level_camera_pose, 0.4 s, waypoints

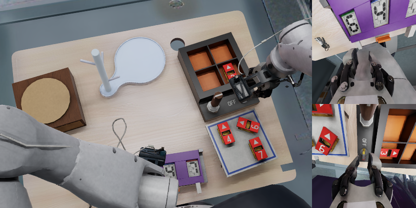R 274 943 361, -30 94 -12, -38 0 93, 23. L -10 942 54, 0 100 3, 99 1 -13, 31. Camera 1029, 0 95 32, 100 0 0
R568736340470594488462500593023 L498736264500600503599501487031

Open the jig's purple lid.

R568736340470594488463500593024 L495740262499600504599500516031
